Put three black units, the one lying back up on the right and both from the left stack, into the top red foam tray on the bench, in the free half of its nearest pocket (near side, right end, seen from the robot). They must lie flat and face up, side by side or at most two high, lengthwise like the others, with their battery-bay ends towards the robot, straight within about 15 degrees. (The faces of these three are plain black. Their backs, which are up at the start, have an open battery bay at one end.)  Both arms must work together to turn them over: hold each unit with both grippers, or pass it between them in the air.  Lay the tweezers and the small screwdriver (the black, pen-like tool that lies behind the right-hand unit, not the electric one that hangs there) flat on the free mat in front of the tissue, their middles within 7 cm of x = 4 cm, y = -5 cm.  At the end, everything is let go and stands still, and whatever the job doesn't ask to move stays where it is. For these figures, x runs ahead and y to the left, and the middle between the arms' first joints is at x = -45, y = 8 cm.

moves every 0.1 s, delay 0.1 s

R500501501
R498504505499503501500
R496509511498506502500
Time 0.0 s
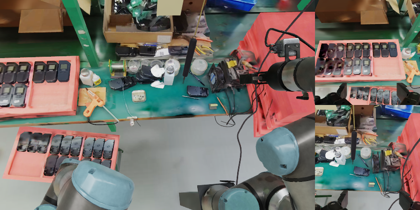C568 R586644333496589544600500509087 L361638315494588547600503507088

R494517519497511504500
R491524527496516505500
R489533534494520506500
R488541541493525507500
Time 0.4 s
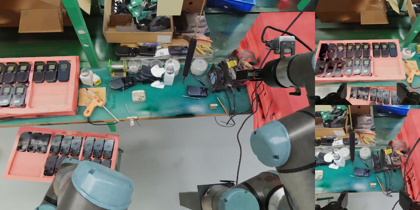C568 R584647337497590542600503500087 L361638315494588547600503507088

R486549545492529508500
R485557549492533508500
R485566551492536509500
R485574552492539509500
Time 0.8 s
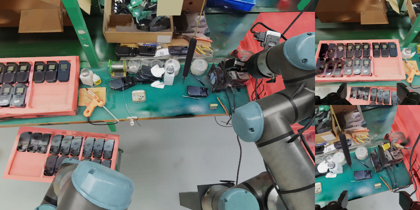C568 R580661350501593536595510471087 L361638315494588547600503507088

R486581551492541508500
R488587549492543508500
R489593545492544507500
R491597541492545507500
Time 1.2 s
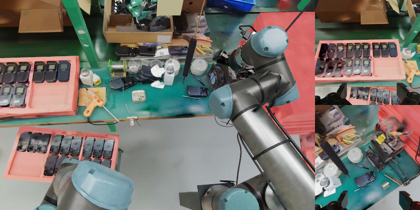C568 R577679361505595529582513444087 L361638315494588547600503507088

R493601536493545506500
R495603531493545505500
R497603525494544503500
R500601520494543502500
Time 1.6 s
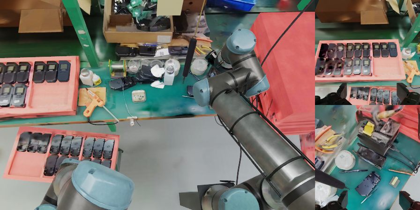C568 R575703370510597521554512417087 L361638315494588547600503507088

R502598514495541501500
R503594509496539501500
R504588505497536500500
R505580501498533500500
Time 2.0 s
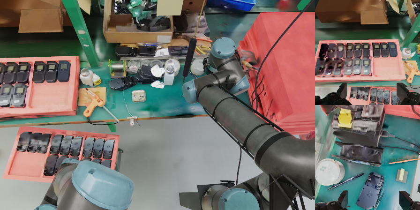C568 R576726373514598513524509403087 L361638315494588547600503507088

R506570499498529499500
R506560497498525499500
R505548497499520499500
R504535497499514499500
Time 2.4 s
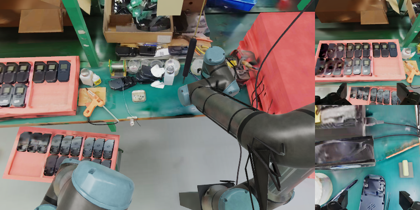C568 R577742373517598507501507400087 L361638315494588547600503507088

R503522498499509499500
R502513499500505499500
R502507499500503500500
R501503500
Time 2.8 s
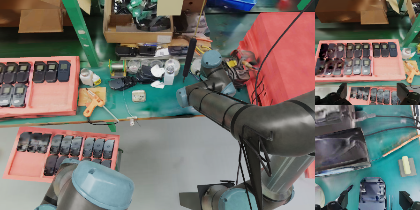C568 R577747372518598506493507400087 L361638315494588547600503507088

R501502499
hold
R501504500500500500480
R501506500500500500480
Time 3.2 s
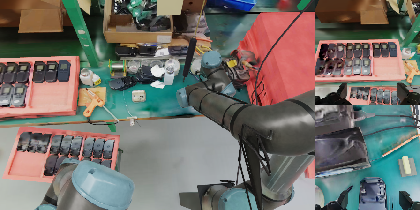C568 R577747372518598506493507401087 L361638315494588547600503507088

R501508500500500500480
R501509500
R502509500499500500488
R502509500
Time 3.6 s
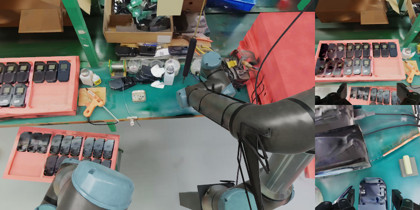C568 R577749372518598506493507401067 L361638315494588547600503507088

R502509500
R501508501
R501507501
R501506501
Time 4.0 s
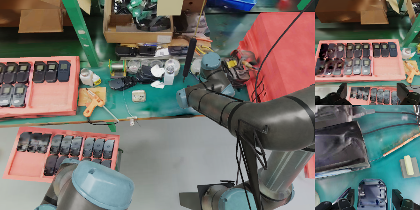C568 R578751372518598505493507400067 L361638315494588547600503507088

R501505501
R501505501
R501505501
R501505501
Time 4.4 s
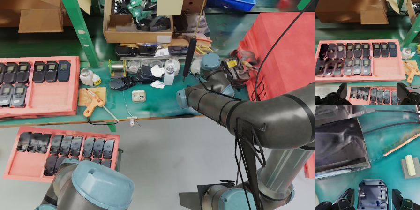C568 R578752372518598505493507400067 L361638315494588547600503507088

R501504500
R501504500
R501504500
R501505500
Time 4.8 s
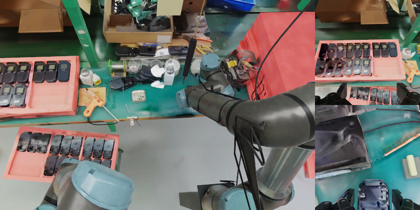C568 R578753373518598505493507400067 L361638315494588547600503507088

R501505500
R501505500
R501504500
R501503500
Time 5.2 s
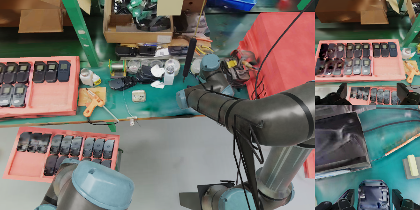C568 R578754373518598505493507400067 L361638315494588547600503507088

R501502500
hold
hold
R500501500500500500460
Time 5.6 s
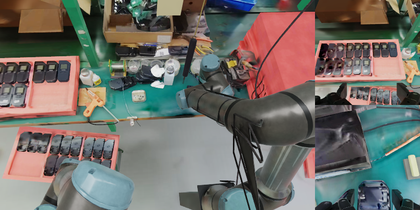C568 R578754373518598505493507400067 L361638315494588547600503507088

R500500500500500500460
R500500500500500500460
hold
R499496499500500500460
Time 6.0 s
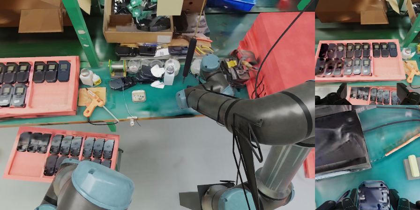C568 R578755373518598505493506400051 L361638315494588547600503507088

R498492499500500500460
R492479496500500500460
R486466494501500500460
R472453490500499503490
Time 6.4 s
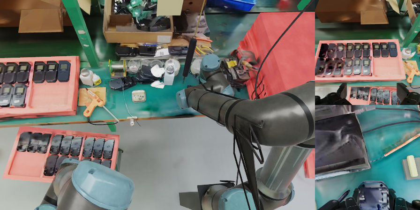C568 R578752372518598505493506400051 L361638315494588547600503507088

R460444487499498506490
R447440485497497511490
R436437484495496515490
R448452488496497513490
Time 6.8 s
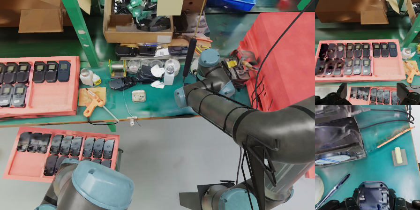C568 R568740369512599504494504400051 L361638315494588547600503507088

R444451488495496515490
R441451488494496517490
R434446487493495520490
R428442486492494522490
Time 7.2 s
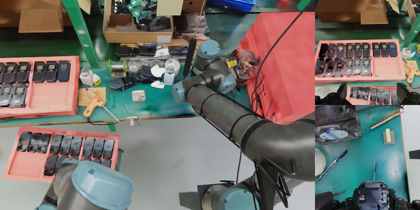C568 R554728366499600499497499400051 L361638315494588547600503507088

R443454488494495517490
R441452488494495518490
R440450487494494518490
R433446486493494520490
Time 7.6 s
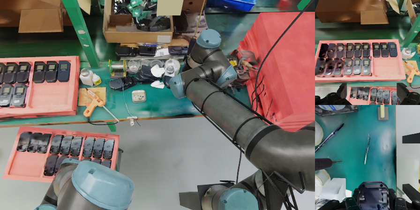C568 R539717364483598493502493400051 L361638315494588547600503507088

R428441485493493522490
R443453488494495517490
R442452488494494518490
R440450488494494518490
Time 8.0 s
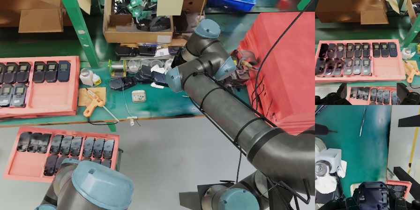C568 R524705361468594487508489401051 L361638315494588547600503507088

R434445486493493520490
R428441485492493522490
R444454488494494517490
R442453487493494517490
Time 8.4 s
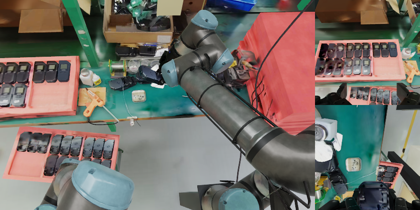C568 R508692358454586479515485402051 L361638315494588547600503507088

R441452487493493518490
R434447486492492520490
R429442485491491521490
R444454488493493517490
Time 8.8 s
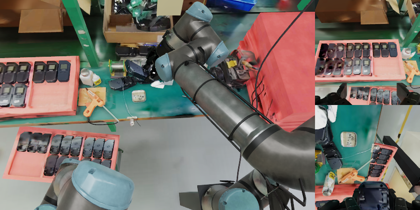C568 R494681355443577472523482404051 L361638315494588547600503507088

R443453487493493517490
R441452487492492518490
R437448486492492519490
R433445485491491520490
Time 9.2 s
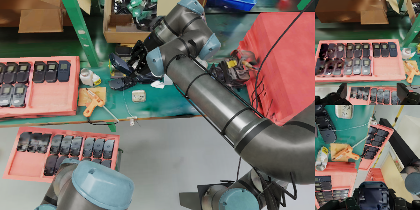C568 R480669352434566464532481407051 L361638315494588547600503507088

R442452487492492517490
R452460488494493514490
R468473492496495509490
R480483494497497506490
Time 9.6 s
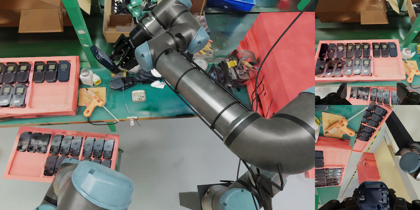C568 R467659350428554456540480411051 L361638315494588547600503507088

R489491496498498503490
R494495498
R497497498
R498498499
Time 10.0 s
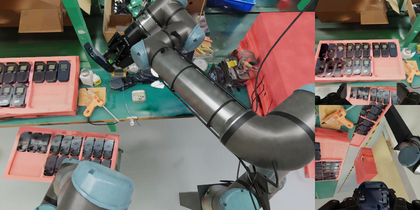C568 R464657349428551454542480412051 L361638315494588547600503507088

R498499499
R499499499
hold
hold
R499499499
R499499499
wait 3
L501501503501501500500
L503506513504503499500
L507512529508506497500
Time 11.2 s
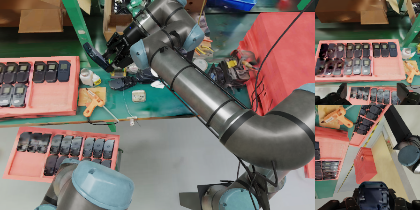C568 R464656349428551453543480412051 L361638316494588547600503507088

L513520547513510494500
L522527566518513492500
L534533580523517489500
L548536591527520486500
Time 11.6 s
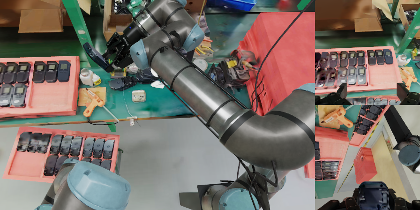C568 R464656349428551453543480412051 L364643328503582557600497498088

L564538595531523484500
L580537594534526481500
L596534587536527479500
L579524563528521483500
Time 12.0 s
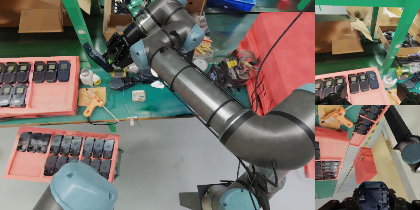C568 R464656349428551453543480412051 L380652351526563573596487477088

L589520552528522481500
L599515540529522479500
L613511529531524476500
L623507515533525473500
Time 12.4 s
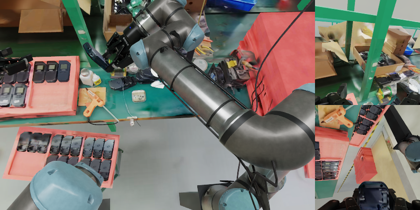C568 R464656349428551453543480412051 L406657364552534579585479452088

L625501498533526471500
L622495481532525470500
L613491467529523471500
L600487457526521472500
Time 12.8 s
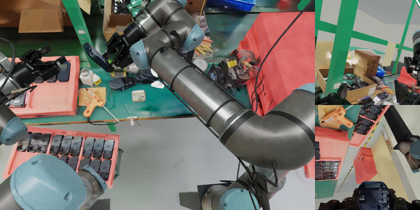C568 R464656349428551453543480412051 L432657363570502571570476432088

L585485452523518475500
L569485452519516478500
L553487457515513482500
L537490466511509486500
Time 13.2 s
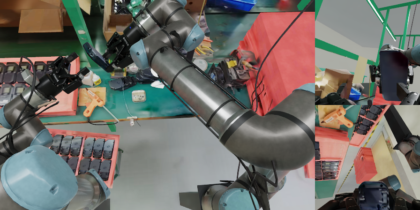C568 R464656349428551453543480412051 L452653352577475558554477419088

L523494477507506491500
L513496486504503495500
L507498493502502497500
L504499497
